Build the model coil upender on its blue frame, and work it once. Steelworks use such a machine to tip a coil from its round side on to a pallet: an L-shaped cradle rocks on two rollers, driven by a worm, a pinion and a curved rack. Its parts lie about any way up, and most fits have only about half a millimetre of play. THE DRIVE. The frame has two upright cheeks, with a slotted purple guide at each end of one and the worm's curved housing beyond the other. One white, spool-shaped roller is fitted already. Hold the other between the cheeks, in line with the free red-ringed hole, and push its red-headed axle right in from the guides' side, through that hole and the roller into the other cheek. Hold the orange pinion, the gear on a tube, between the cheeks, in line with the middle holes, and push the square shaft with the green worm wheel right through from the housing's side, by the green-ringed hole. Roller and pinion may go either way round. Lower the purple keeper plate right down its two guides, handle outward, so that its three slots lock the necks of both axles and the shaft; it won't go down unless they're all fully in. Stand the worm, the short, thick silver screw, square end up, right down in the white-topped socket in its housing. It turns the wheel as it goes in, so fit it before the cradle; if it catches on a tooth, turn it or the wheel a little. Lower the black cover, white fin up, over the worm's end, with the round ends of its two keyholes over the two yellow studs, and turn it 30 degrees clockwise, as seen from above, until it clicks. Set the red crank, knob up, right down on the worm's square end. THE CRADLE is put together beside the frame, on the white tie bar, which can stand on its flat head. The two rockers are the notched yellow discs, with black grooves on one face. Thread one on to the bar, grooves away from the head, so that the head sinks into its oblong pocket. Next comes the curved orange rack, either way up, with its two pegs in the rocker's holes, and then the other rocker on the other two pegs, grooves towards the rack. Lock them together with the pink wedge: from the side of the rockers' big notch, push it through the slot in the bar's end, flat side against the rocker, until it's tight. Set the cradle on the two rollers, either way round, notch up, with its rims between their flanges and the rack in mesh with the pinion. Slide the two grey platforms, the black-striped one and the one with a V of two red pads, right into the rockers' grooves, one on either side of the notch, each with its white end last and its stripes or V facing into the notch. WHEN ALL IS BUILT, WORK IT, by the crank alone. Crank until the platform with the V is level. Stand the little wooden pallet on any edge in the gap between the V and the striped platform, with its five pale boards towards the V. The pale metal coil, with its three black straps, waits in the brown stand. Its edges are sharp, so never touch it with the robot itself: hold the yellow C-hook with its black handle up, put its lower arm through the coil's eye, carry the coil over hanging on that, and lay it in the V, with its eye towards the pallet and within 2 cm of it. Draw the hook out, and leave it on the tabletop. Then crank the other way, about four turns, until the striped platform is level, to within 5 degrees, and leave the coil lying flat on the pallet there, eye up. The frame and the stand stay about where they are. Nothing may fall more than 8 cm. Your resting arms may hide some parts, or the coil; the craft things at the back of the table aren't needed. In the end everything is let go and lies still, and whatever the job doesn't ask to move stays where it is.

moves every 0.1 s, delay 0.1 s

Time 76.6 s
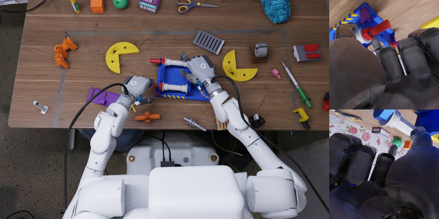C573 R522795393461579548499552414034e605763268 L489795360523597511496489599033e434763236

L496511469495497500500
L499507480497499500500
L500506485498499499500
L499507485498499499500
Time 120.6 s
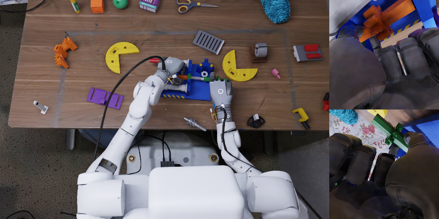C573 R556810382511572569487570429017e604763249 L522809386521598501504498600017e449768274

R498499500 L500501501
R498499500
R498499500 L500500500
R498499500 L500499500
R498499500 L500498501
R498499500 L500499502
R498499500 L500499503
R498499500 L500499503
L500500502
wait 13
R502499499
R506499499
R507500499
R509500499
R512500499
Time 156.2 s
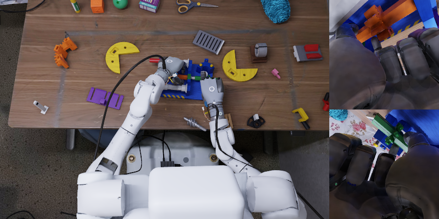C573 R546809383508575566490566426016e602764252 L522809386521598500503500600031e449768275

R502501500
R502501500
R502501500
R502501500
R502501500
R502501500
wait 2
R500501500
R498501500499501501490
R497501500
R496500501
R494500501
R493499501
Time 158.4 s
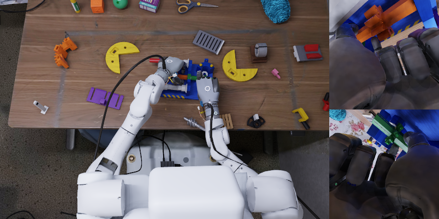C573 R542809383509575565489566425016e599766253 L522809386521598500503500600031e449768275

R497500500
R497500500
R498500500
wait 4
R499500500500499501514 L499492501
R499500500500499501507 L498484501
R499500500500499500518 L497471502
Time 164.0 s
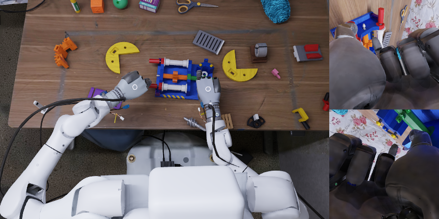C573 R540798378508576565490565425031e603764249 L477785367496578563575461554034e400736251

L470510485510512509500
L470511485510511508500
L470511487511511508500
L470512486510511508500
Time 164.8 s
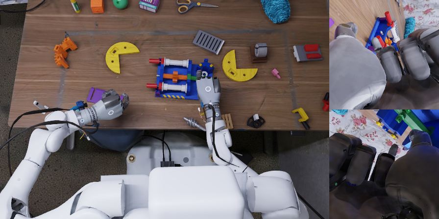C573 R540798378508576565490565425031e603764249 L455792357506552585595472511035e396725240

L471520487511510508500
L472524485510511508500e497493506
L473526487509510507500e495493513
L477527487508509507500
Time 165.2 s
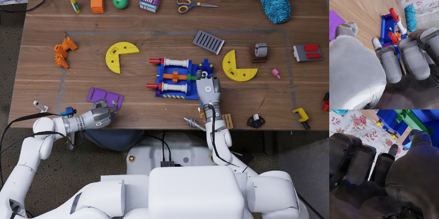C573 R540798378508576565490565425031e603764249 L444798352515537592598484491035e396724239

L482523490506507505500
L487516494504505503500e499500513
L489513497504504503500e497496515
L491514495503504503500
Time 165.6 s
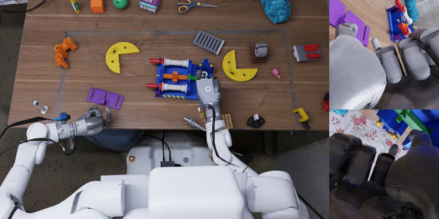C573 R540798378508576565490565425031e603764249 L437805349521531593598491481035e395725243

L493513494502503502500
L495509496501502502500
L496508497501502502500
L496507497502502502500
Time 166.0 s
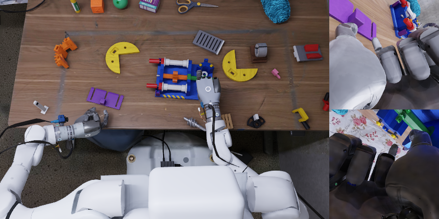C573 R540798378508576565490565425031e603764249 L434809347524528593597496476035e395725247

L496508497501502502500
L496507497501502501500e499498511
L497504498
L498504498
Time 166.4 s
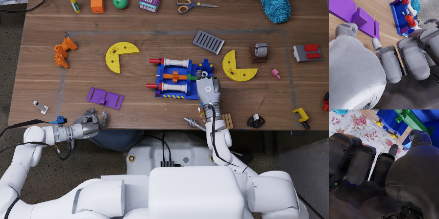C573 R540798378508576565490565425031e603764249 L433811347526526593596498474035e395725249

hold
hold
hold
L505501513500501500500
L509500527
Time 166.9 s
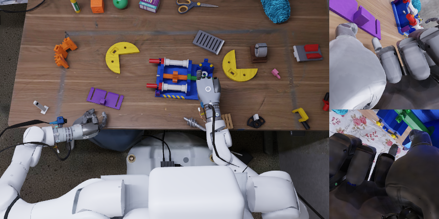C573 R540798378508576565490565425031e603764249 L433812347526526593596499473035e395725251

L509502528501501500500
L508507522
L506510513
L504508509
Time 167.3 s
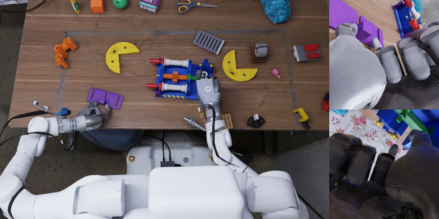C573 R540798378508576565490565425031e603764249 L435814356527525593596499472035e396729258

L502505504500500500492
L501502501500500500492
hold
hold
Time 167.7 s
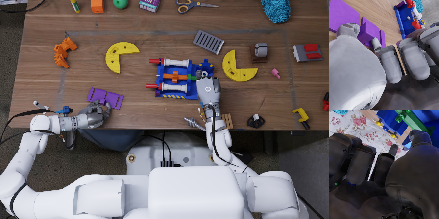C573 R540798378508576565490565425031e603764249 L436816358527525593596499472029e396730260

hold
hold
L500501500500500500472
L500501500500500500472
L501500500500500500484
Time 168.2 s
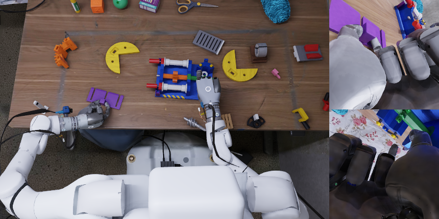C573 R540798378508576565490565425031e603764249 L436816358527525593596499472019e396730260

L501500499500501500484
L501500499500501500484
L500494500
L499488500
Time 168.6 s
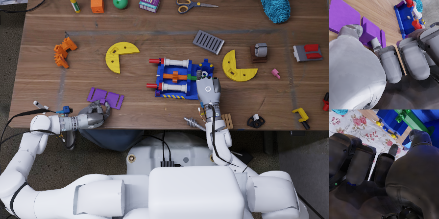C573 R540798378508576565490565425031e603764249 L436816358528525593596499472019e396730261

L500481500
L501478500
L501476499
L501476499
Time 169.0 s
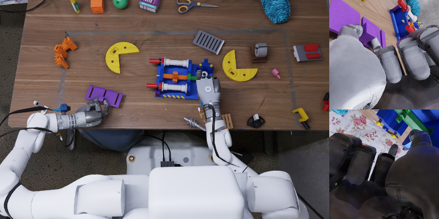C573 R540798378508576565490565425031e603764249 L436809358527525593596499472019e394724260

L501486499
L502495498
L502500498
hold
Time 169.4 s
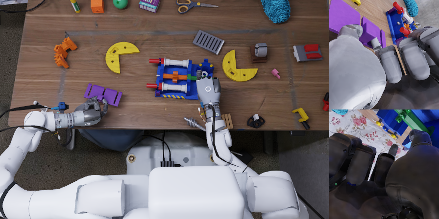C573 R540798378508576565490565425031e603764249 L436804358528525593596499472019e392716261

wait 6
L507490504495495496490
L514482507490490493490
L519480506488490493490
L521483504487490492490
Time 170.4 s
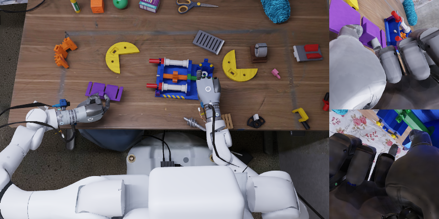C573 R540798378508576565490565425031e603764249 L439799361520532593598490482019e391712260

L520483505487490492490
L520484506488490492490
L520485507488490492490e500504489
L520487506487490493490e500510489
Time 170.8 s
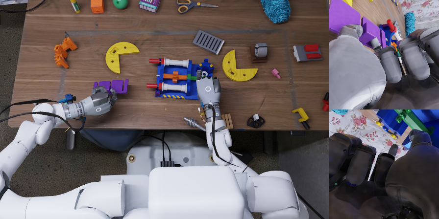C573 R540798378508576565490565425031e603764249 L445793364511545589597477499019e391708258

L520484510488489492490
L520483512490489492490
L520488510489490492490e501511500
L520490508488490492490e502516500
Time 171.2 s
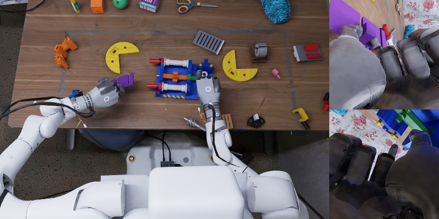C573 R540798378508576565490565425031e603764249 L453789367502562579592467523019e391711256

L520488510489490492490
L520489510489490492490
L520493509489490492490e505522504
L520494508488490492490e508531502
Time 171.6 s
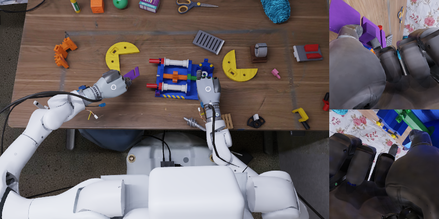C573 R540798378508576565490565425031e603764249 L459785371499573568583462542019e391714257

L522490510488489491490
L521488512490490492490
L521491510489490492490e510525509
L520493509488490492490e511526509
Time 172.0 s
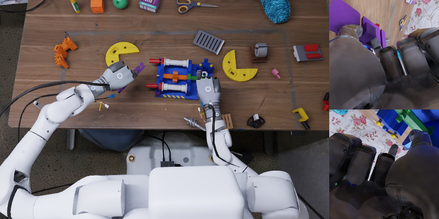C573 R540798378508576565490565425031e603764249 L467783375498585552568463563019e394725260

L521492509489490491490
L521492510489489492490
L521495509489489492490
L522494509489490491490
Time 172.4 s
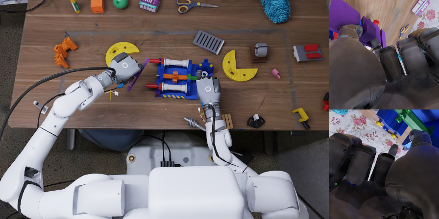C573 R540798378508576565490565425031e603764249 L474781379502593536551468580019e399734264

L521496509488490491490
L521497510488489492490
L522499510489489492490
L523499509489490491490
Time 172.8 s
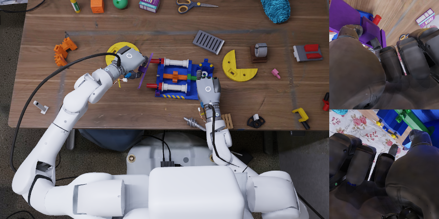C573 R540798378508576565490565425031e603764249 L481781383509598520533478592019e405742270

L521501508489491492490
L517502508491492493490
L514503506493493494490
L511504504494495496490
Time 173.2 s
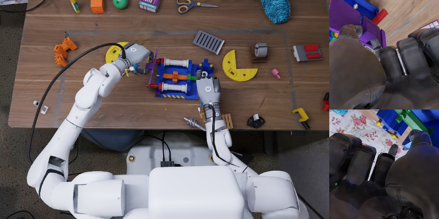C573 R540798378508576565490565425031e603764249 L487782386518598508518489598019e412749275

L510503503495496497490
L508502504496496497490
L508503503496497497490
L507504503496497497490
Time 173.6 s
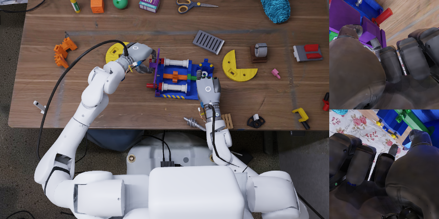C573 R540798378508576565490565425031e603764249 L490783387522598503512494599019e415751277

L507503503496497497490
L505502502498498499490
L503500501
hold
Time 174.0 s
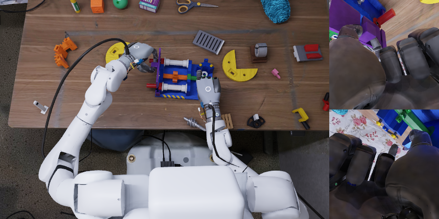C573 R540798378508576565490565425031e603764249 L492785388525597499507499600019e418753278

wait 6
L500500500
L500501499500501499490
hold
L498501500
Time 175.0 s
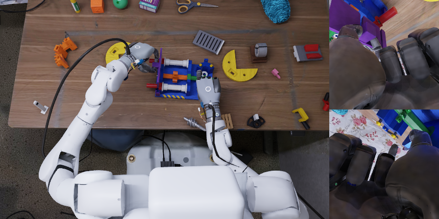C573 R540798378508576565490565425031e603764249 L493784388525597499508499600019e418753279

L497501501
L498501500
L498501500
L498500500
L498500501
L498500501
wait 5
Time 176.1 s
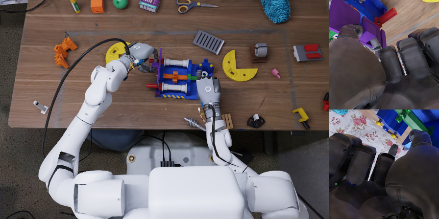C573 R540798378508576565490565425031e603764249 L493784388526597499509499600019e418753278

hold
hold
L499501499
L499501499500499501490
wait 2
L502501498
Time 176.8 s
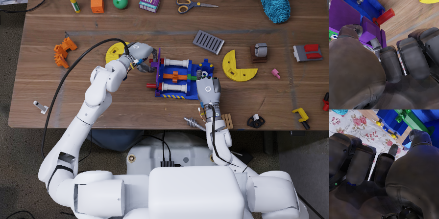C573 R540798378508576565490565425031e603764249 L492784388525597500507498600019e418753278

L501501498
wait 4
L500502500
L501504500
L501506500
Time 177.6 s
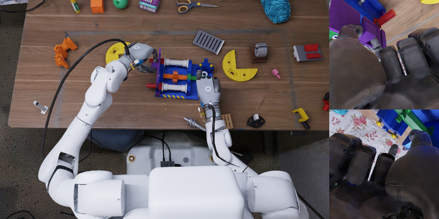C573 R540798378508576565490565425031e603764249 L492785388525597499507499600019e418753278

L501506500
L500506500
L500505500
L500505500
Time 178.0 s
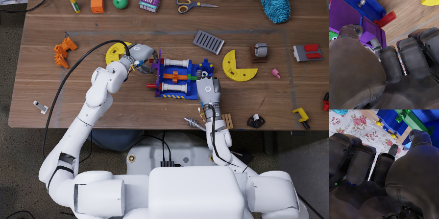C573 R540798378508576565490565425031e603764249 L492787388525597499507499600019e418753278

L501505500
L501505500
L500505500
L500507500
